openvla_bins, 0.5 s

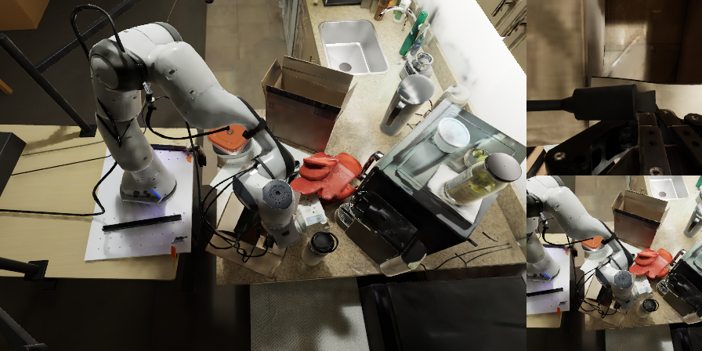R 35 199 929, 0 46 89, 34 -84 43, 0. Camera 1128, 0 -45 -89

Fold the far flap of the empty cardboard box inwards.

122 82 77 127 128 128 124
